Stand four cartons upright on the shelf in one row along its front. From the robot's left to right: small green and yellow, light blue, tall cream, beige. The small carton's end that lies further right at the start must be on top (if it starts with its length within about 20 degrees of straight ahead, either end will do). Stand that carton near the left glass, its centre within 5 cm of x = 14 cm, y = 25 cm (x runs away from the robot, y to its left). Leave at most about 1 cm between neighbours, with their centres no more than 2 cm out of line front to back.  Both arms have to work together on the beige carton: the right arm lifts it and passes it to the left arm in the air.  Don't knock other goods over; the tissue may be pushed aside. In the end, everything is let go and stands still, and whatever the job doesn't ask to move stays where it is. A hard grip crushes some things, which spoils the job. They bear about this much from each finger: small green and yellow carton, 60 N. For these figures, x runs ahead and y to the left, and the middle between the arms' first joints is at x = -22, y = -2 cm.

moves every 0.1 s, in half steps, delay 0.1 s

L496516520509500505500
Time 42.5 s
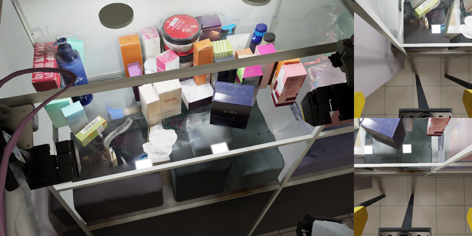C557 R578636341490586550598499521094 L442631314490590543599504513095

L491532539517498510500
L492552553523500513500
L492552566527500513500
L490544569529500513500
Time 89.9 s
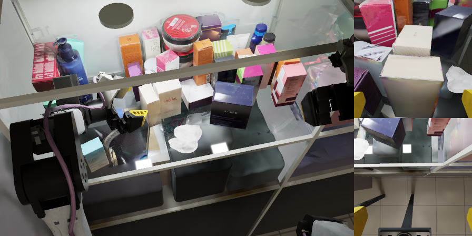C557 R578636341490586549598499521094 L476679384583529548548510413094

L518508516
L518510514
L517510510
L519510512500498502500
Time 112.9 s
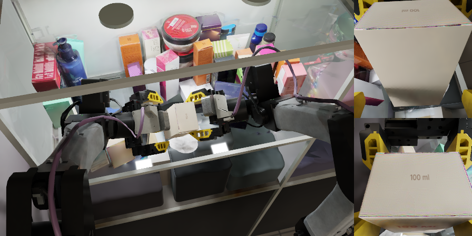C557 R505671364403524497485454587064 L495670359578550539508553416093

L518492502498490504500
L510498503498490502500
L507508505496492502500
L512514503496494502500
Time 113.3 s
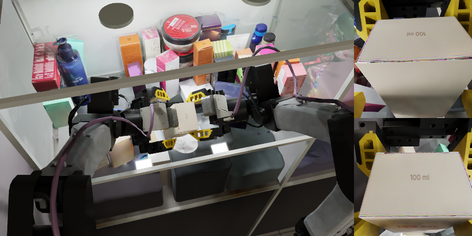C557 R505672364403524497485454587064 L498668360576550540509554416093

L514518502494496503500
L510520501494496503500
L504524502492496503500
L502528504492496501500
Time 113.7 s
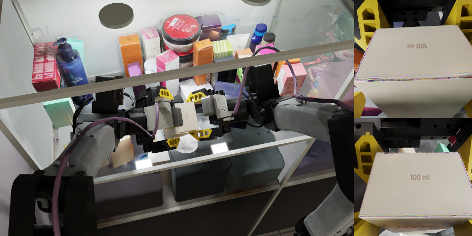C557 R505672364403525497485454587064 L501668360576551540509554416093

L500526502492496501500
L500522502494496501500
L500516500496496502500
L500516500494496501500
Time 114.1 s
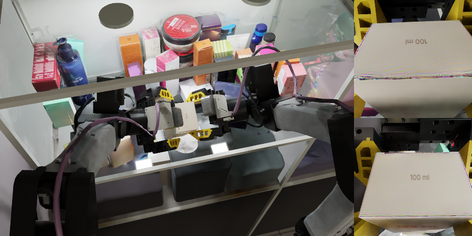C557 R505672364403525497485454587064 L501669360576551540509553416093

L500518498494496501500
L500518498494496501500
L500518498494498501500
L498516496
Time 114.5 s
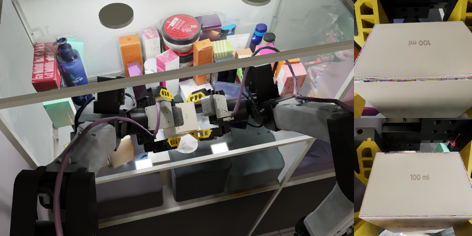C557 R505672365403525497485454587064 L501669361576551540509553416093

L498514496
L498508496
L500504496
hold
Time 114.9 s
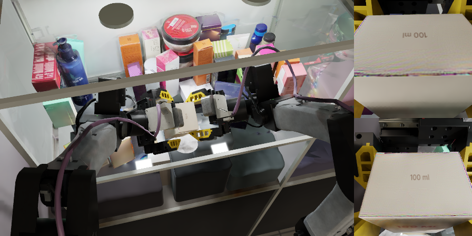C557 R505672365403525497485454587064 L501671361575552540510551415093

hold
hold
hold
L500500500500500500461
L500500500500500500461
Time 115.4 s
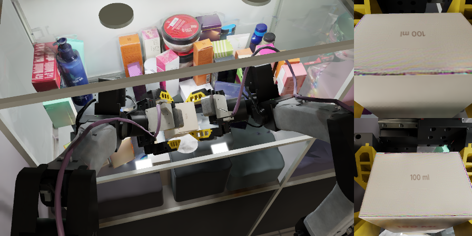C557 R505672365403525497485454587064 L501671360575552540510551415085

L500500500500500500479
L500498502502500500492
L500498502502500500492
L500498502502500500492
R500500498500500502531
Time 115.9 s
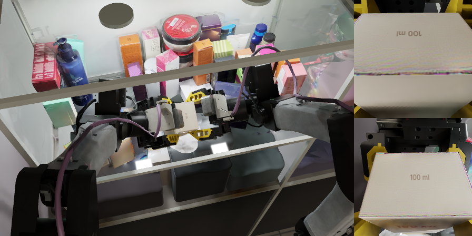C557 R505672365403525497486454587064 L501672360575553539510551414064

R500500498500500502531
R500502498498500500519 L502494502
R500508496 L504482504506502497490
R502510496494502497500 L505478505508502497490
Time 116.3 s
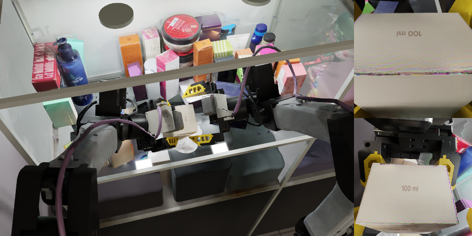C557 R505670365403523497486451586094 L500674360574555539510548413064

R502510496494502497500 L505478505508502497490
R516502488494500497500 L504480504508502497490
R529496479494496497500 L504480504506502497490
R552488482 L500470514511486491490
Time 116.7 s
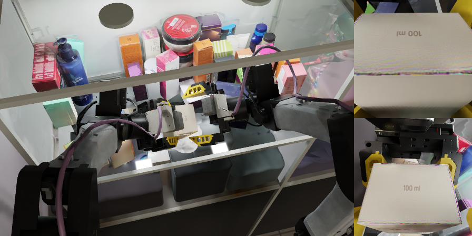C557 R506671364403524496485453587094 L500674360574555539510549413064

R568480486498498500500 L495460522514470488490
R572496490495508495500 L494462519512456483490
R570518484487516488500 L490468519508448483490
R559532479481520488500 L486478518506442483490
